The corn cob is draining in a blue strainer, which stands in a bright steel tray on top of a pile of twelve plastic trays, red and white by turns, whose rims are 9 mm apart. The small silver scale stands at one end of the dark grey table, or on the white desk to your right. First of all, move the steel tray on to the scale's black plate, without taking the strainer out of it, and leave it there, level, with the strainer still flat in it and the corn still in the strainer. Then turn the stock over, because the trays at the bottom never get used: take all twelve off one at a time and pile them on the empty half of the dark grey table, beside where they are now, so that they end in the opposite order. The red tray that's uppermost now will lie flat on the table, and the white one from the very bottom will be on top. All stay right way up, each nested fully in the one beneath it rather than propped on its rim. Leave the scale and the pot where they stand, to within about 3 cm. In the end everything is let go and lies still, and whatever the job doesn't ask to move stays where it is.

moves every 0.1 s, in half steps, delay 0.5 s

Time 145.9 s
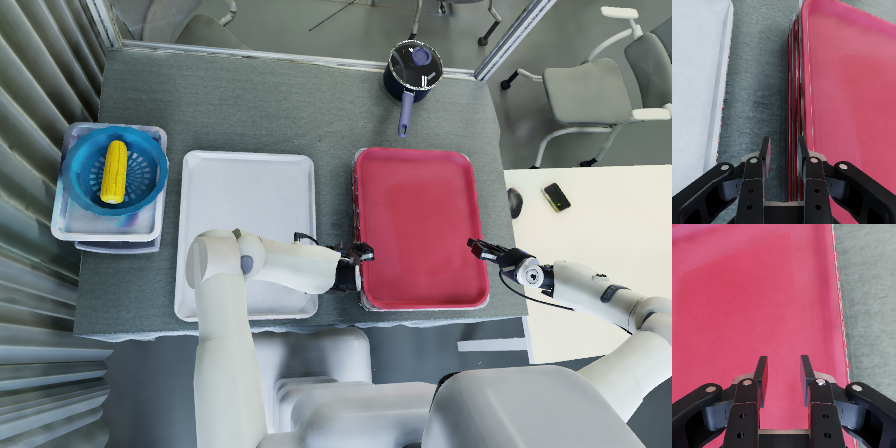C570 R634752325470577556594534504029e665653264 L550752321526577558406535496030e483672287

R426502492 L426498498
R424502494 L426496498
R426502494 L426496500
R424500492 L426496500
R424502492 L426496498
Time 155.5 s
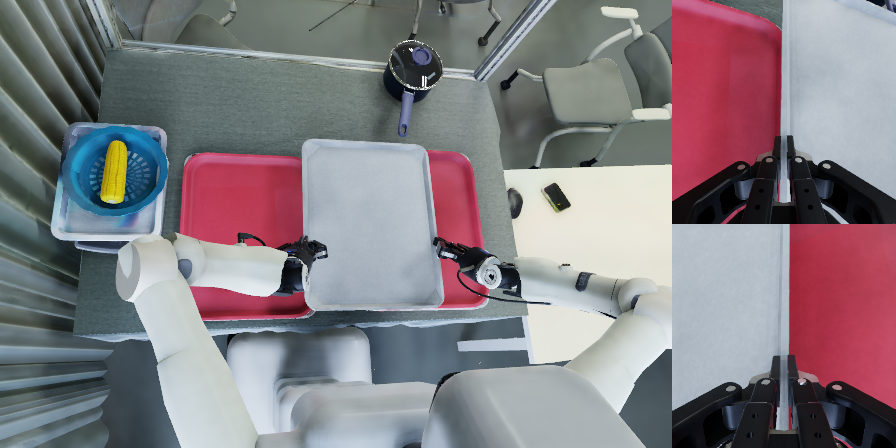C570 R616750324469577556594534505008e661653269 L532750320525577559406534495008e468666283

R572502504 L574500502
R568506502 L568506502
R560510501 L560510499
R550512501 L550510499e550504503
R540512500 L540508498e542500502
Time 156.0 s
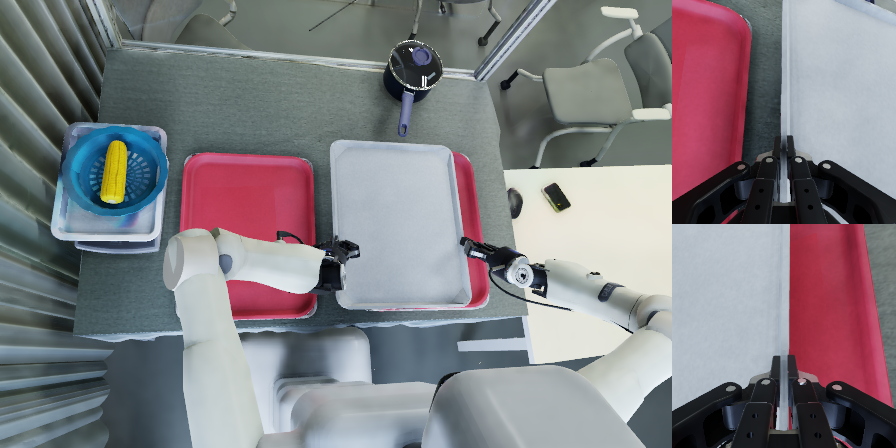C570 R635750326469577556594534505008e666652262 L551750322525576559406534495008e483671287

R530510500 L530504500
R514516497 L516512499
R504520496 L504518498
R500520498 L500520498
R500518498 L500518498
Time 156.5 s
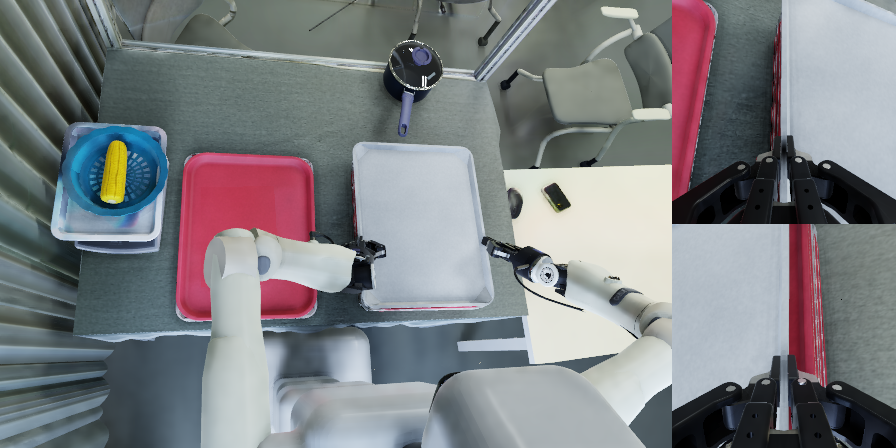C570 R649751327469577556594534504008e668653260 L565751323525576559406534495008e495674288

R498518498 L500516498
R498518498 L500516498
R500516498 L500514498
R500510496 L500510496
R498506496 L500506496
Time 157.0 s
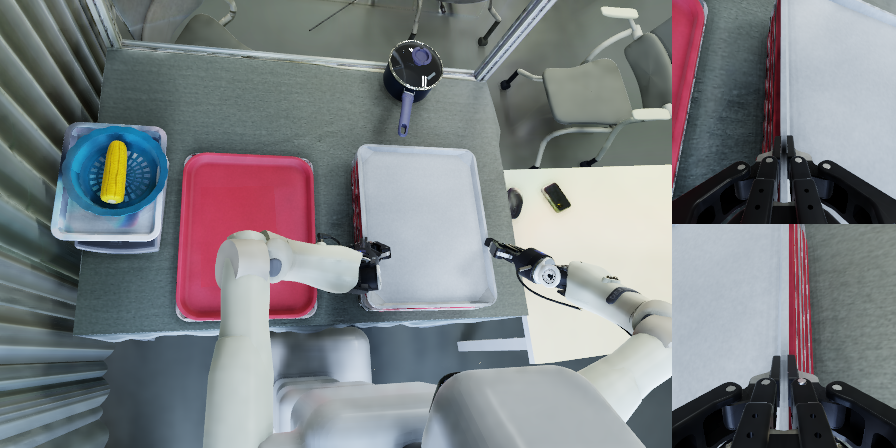C570 R651754327470577556594534504008e667656261 L567755323525576559406535496008e499676288

R498504498 L498504498
R498504498 L498504498
R498504498 L500504498
R498504498
hold
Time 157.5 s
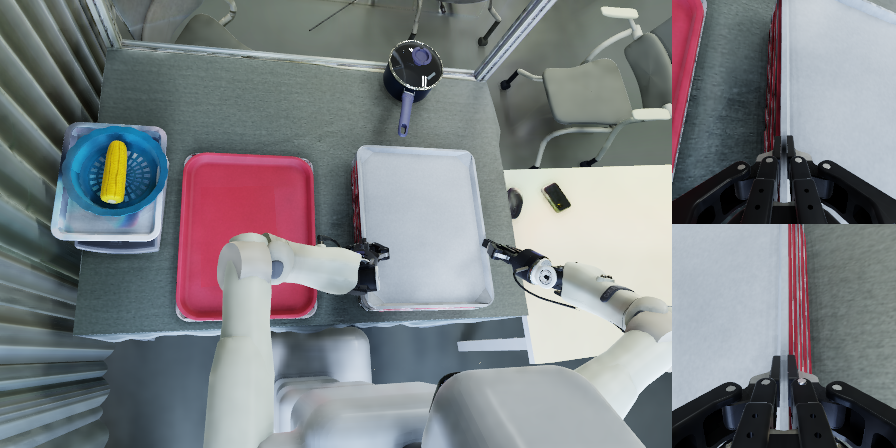C570 R651757327470577556594534504008e666657262 L567757323525576560406535496008e499677287

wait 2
R500500500500500500523 L500500498500502500523
R500500500500500500523 L500500498500502500523
R502500500500500500517 L498498502500500500517
R504500498 L496498504
R504500498 L496498504
R504500498 L496500504
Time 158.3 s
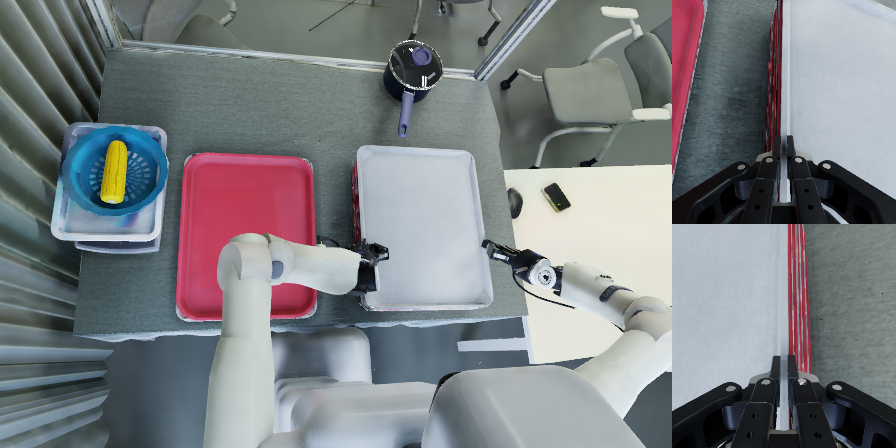C570 R650757327470577556594534504012e666658263 L567757322526577559406535496012e500678287

hold
R502482500 L498482502
R502464500 L498464502
R492464504 L492464502
R480474503 L482474501
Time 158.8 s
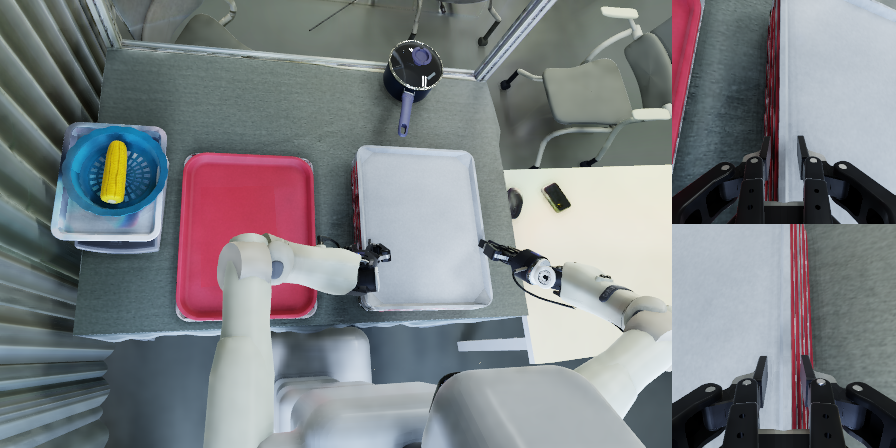C570 R650757326469577556594534504030e666657262 L567757322526577559406535496029e499677288

R454484500 L456486500
R436488499 L436490499
R428488498 L426492498
R426492498 L428494498
R426496498 L428498498
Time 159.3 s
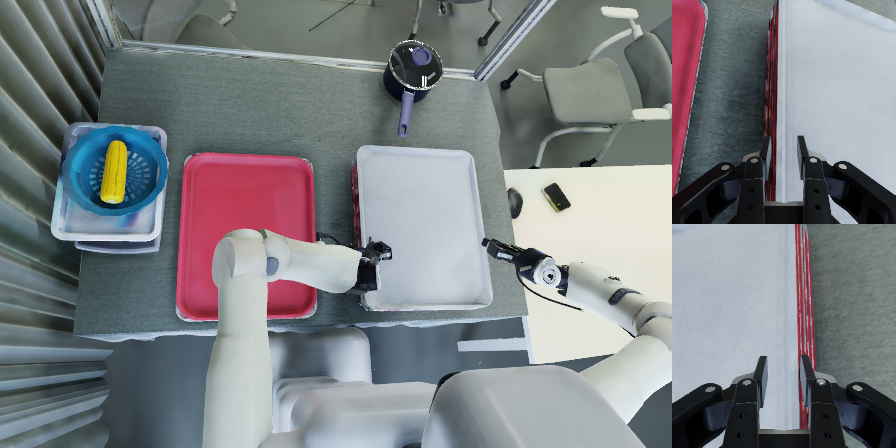C570 R649752326470577556594534504030e667654260 L565752322526577559406535496029e495673288

R426496496 L428500496
R426498496 L428500496
R424498498 L426500496
R424500494 L426500496
R424500494 L426500496
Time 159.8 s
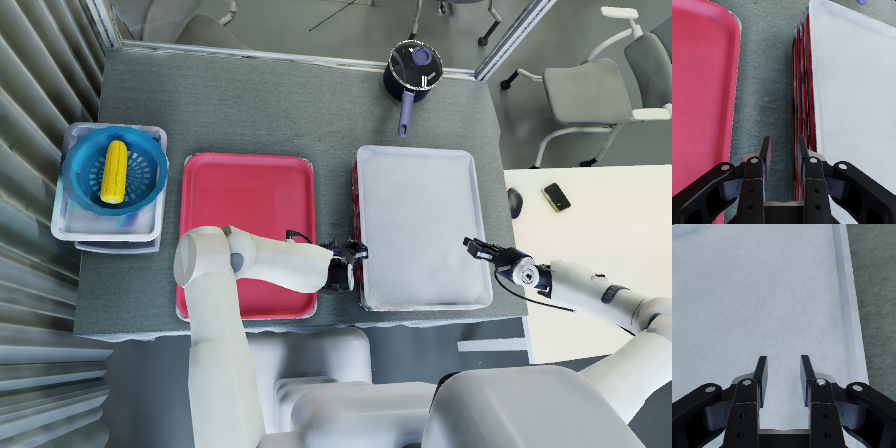C570 R632750325470577556594534503030e665652263 L548750321526576559406535496029e481669287

R426502494 L428500496
R426502492 L428500496
R426502492 L428500496
R424500492 L426500496
R424500492 L428500496
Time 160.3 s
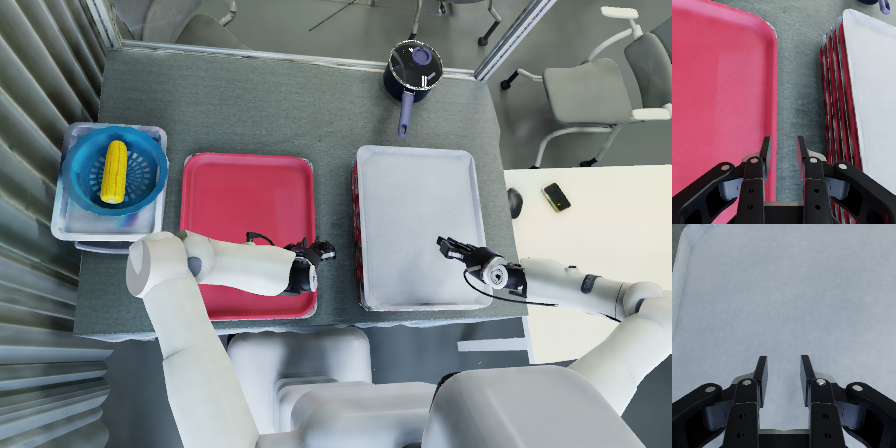C570 R613750324470577557594534503030e660653270 L530750320526576559406535497029e466665283

R424502492 L428500496
R424502492 L426500496
R424502492 L426500494
R424502492 L426498496
R424502492 L426498498
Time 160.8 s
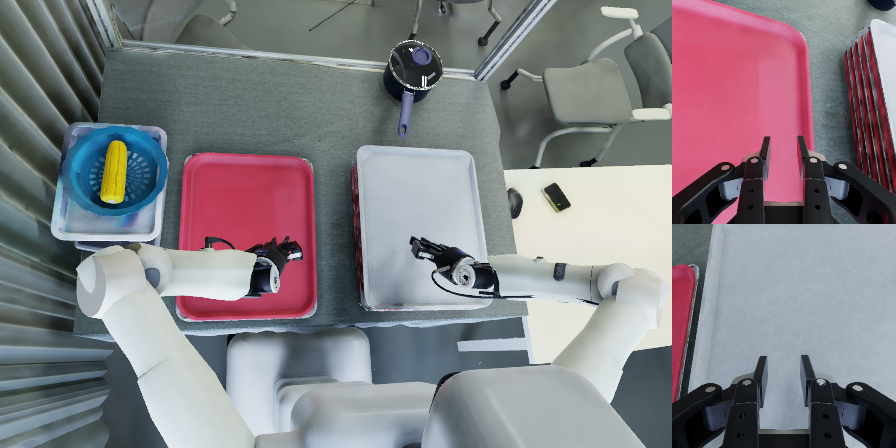C570 R595750323470577557594534503030e651656279 L511750319526577559406535497029e453660275

R426500492 L426500498
R426500494 L426500496
R426502494 L426500496
R426502492 L426500498
R426502492 L426502496
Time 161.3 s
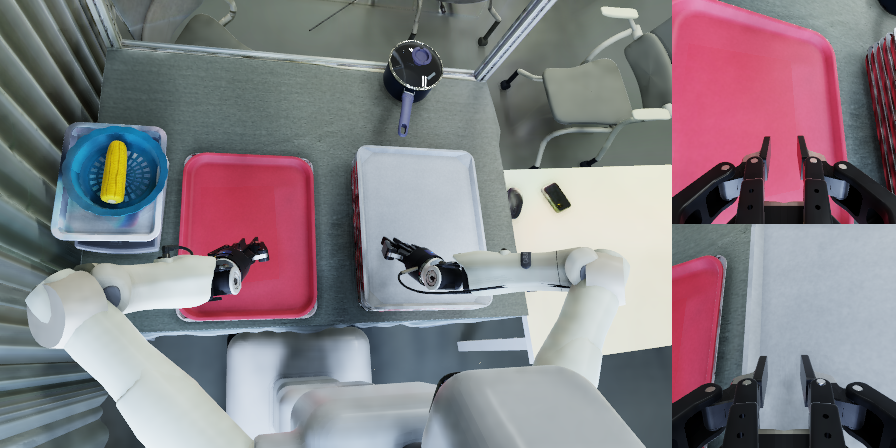C570 R577750322470577556594534504030e640661286 L493750317527577559406535497029e443656266

R424504494 L424502496
R426506494 L426504496
R430516492 L430514496
R432526492 L434526497
R444544491 L444546493
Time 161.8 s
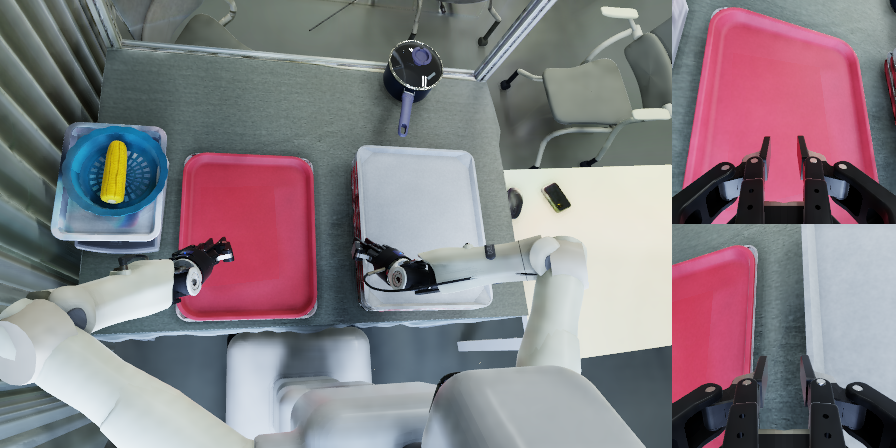C570 R558750321470577556594534504030e626666292 L475750316527576559406535497029e435653257

R458550492 L458554492
R476538493 L480540493
R488532495 L492536496
R494534498 L498536500
R496536496 L500536496
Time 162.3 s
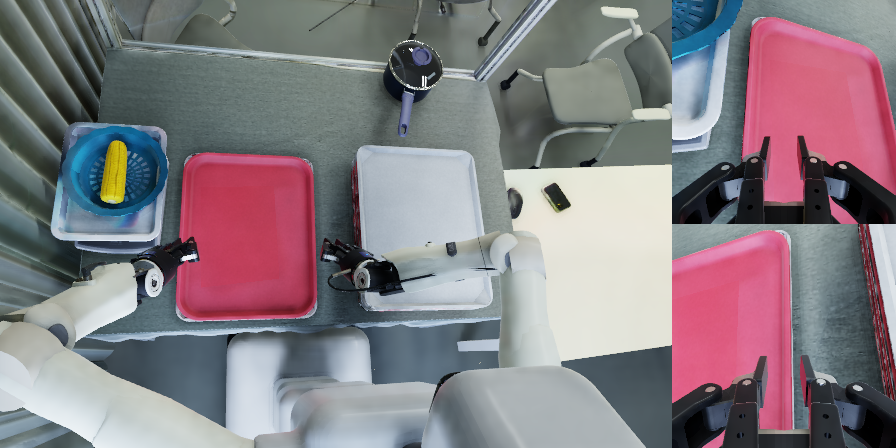C570 R542755320470577557594534504030e612673294 L458755316526576560406535496029e433655253

R496528496 L500528498
R498522498 L500522498
R498518498 L502520500
R498518498 L502518500
R496516498 L502516500
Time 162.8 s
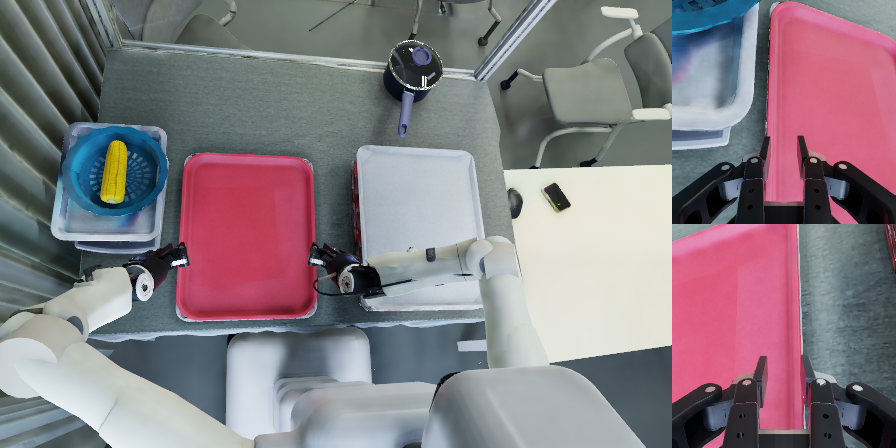C570 R538764320470577556594534504030e606680292 L454764315526576559406534496029e434661255

R498516496 L500516500
R498514498 L502514500
R498510498 L502510498
R498504498 L502504500
hold
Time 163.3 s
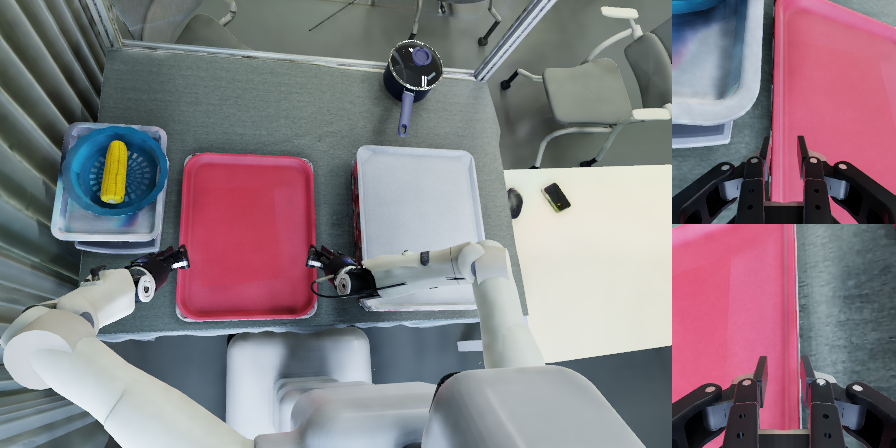C570 R538769320470577556594534504030e604683291 L454769315526577559406534496029e436665257

hold
hold
hold
hold
hold
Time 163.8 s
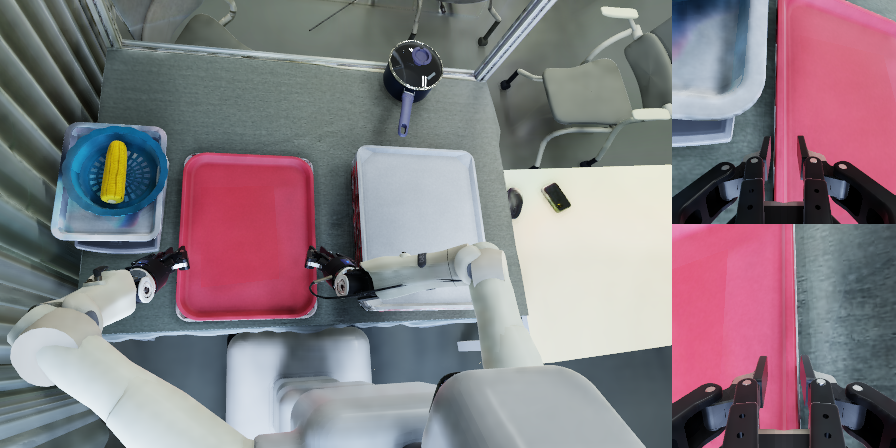C570 R538771319470577556594534504030e603684291 L454771315526577559406535496029e437668258

hold
R500512500 L500512498
R500524498 L502524496
R500524496498500500492 L502526496498500500493
R500518498498500500492 L500520498500500500493
R500508500500500500473 L500510498500500500473
R500502498500500500477 L500504496498500500477
R500500500500500500490 L500500500500500500489
R500500500500500500492 L502500500500500500492
R500500500500500500492 L502500500500500500492
R500498500500500500492 L502500500500500500492
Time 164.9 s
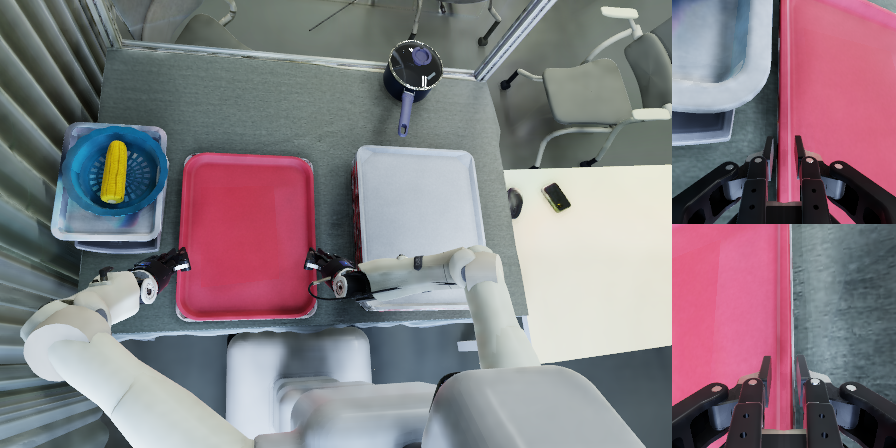C570 R538775319470577556594534504011e602687290 L454775315526576559406535496011e438671259

R500492500 L502492500
R500486500 L502486500
R498468502 L500470502
R498456504 L500456504
R496468506e514490505 L498468506
R496486506e510502499 L498486504
hold
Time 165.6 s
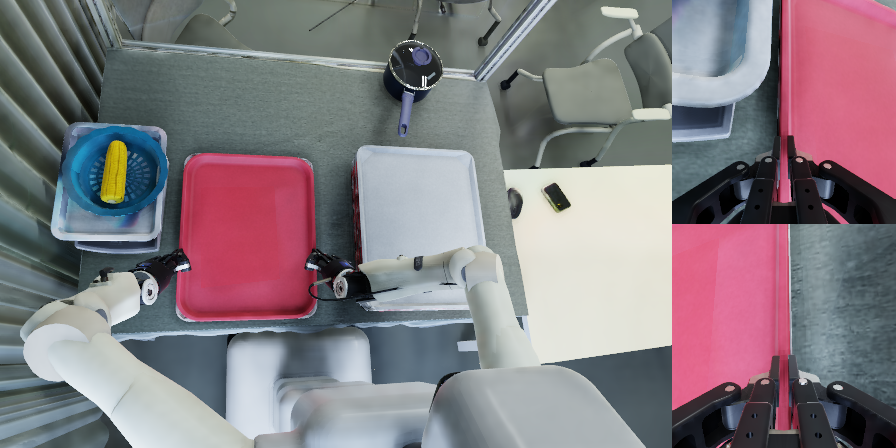C570 R538774318470578555594534504009e603686290 L454775314525577559406535495009e438670258

hold
hold
hold
hold
hold
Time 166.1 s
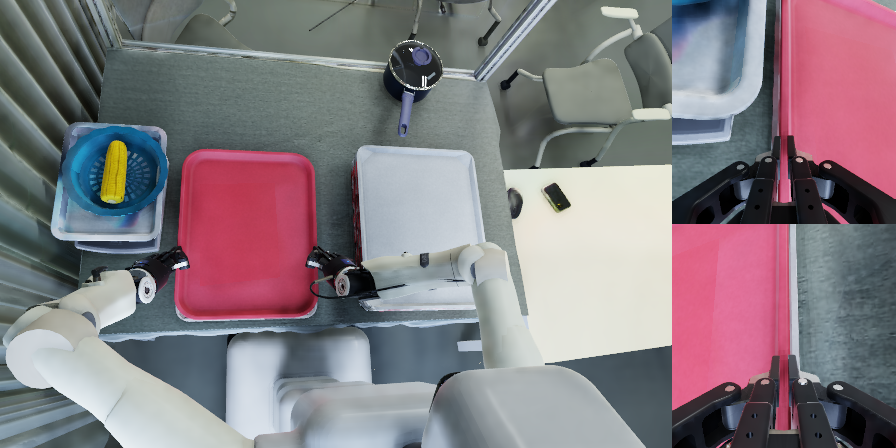C570 R538769319470578555594534504009e606683291 L454769315525577559406535495009e435665257

hold
R500486500 L502486500
R500472500 L502474500
R508436504 L510436505
R518406505 L518406505
R531414512 L533412512
R543436512 L546436510
R558462507 L560460507
R566474507e552452497 L568472508
R572488508e552458493 L574486510
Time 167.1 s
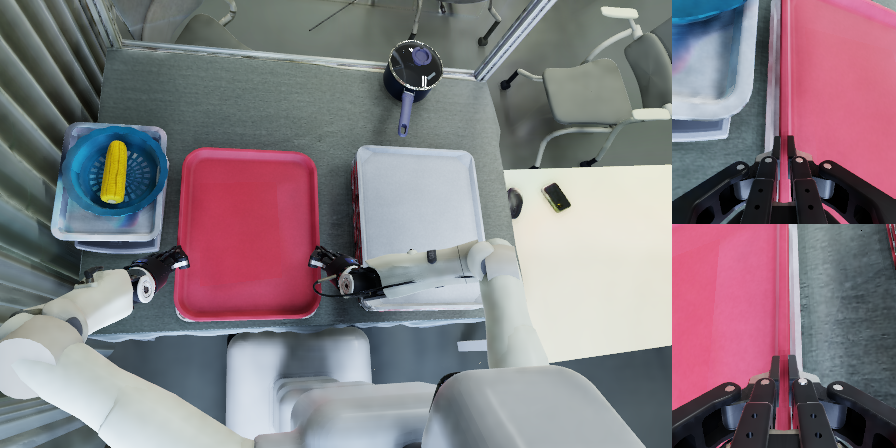C570 R540758318470578555594534504009e610678292 L456758314525577558406534495009e433659254

R574494510 L576492510
R574500506 L576498506
R574500506 L576500506
R576500506 L576500506
R574500504 L576500506
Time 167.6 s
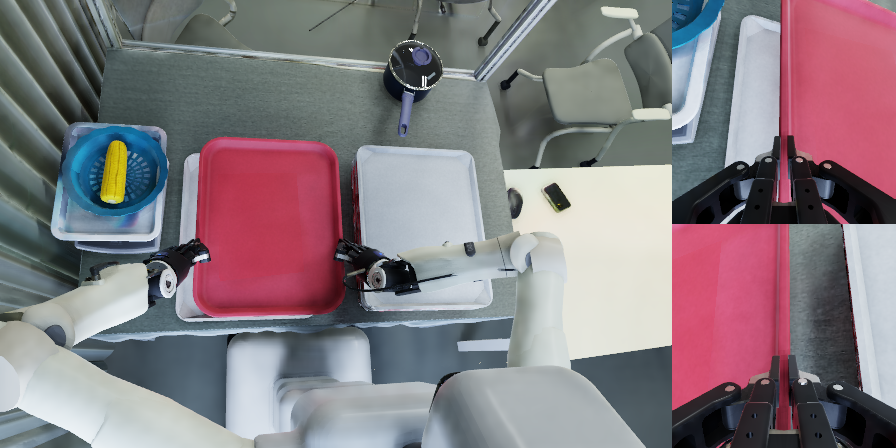C570 R554748320469577556594535504009e624666292 L470748316525577559406534495009e434651254

R574500504 L576500506
R574500506 L576500506
R574500506 L574500506
R574500504 L576500504
R576500504 L576500504
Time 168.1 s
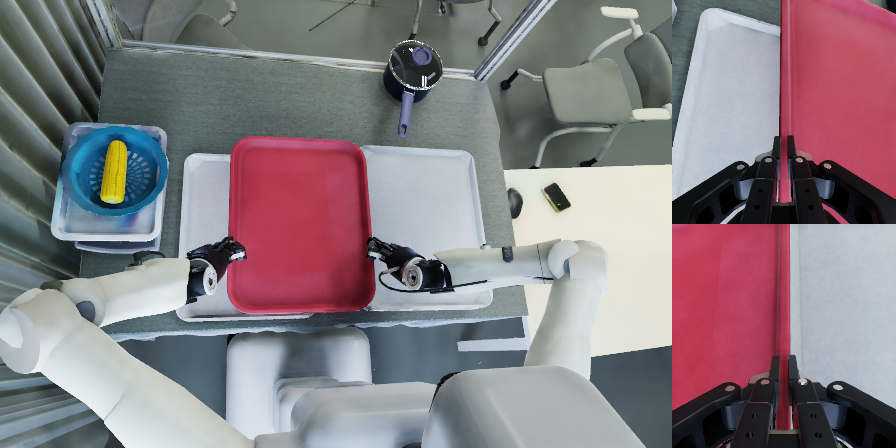C570 R572748321469577556594535504009e638660288 L489748317525577559406534495009e440653264

R574500506 L576500506
R574500506 L576500506
R576500506 L576500506
R574500506 L574500506
R574500506 L576500506e547528524
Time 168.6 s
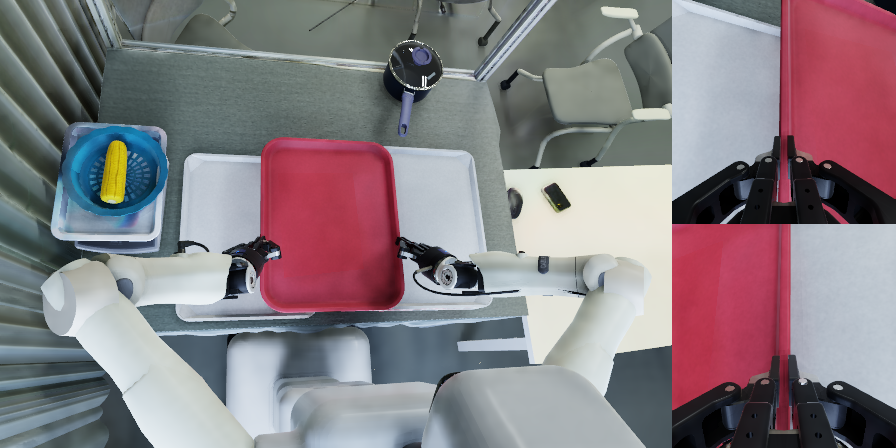C570 R591748322469577555594535505009e650656280 L507748318525577559406534495009e450657273

R576500506 L576500504e549530523
R574500506 L576500504
R574498506 L576500504
R576498506 L576500504
R574500506 L574500504
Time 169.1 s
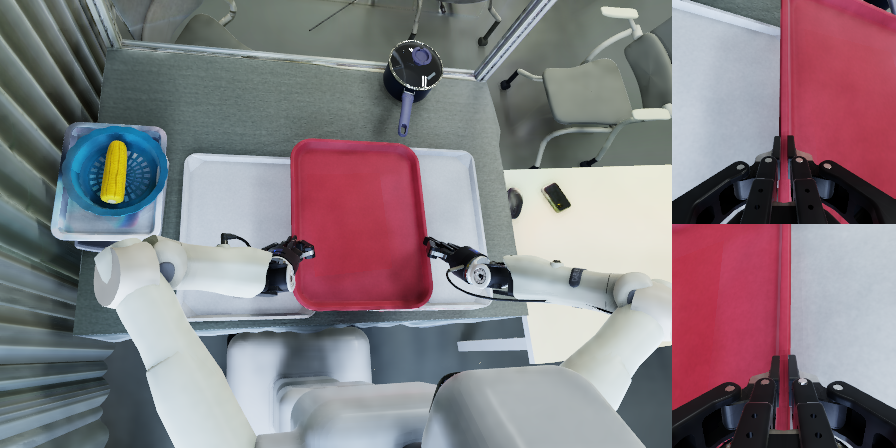C570 R609748324469577555594534505009e659652271 L525748320525577559406534496009e463662281

R574500506 L574500504
R576500506 L576500504
R574500506 L576502504
R570506506 L570506504
R560510503 L560510501e562506505
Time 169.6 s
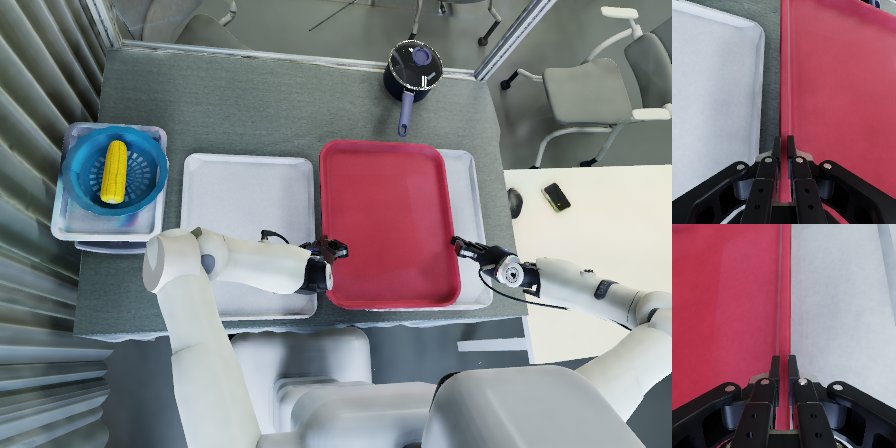C570 R627748325469577555594534505009e665651263 L544748321525577559406534496009e477668286

R550512499 L550510499e552504503
R542510500 L542506502
R532508500 L532506502
R516516497 L516512499
R506520496 L506516498
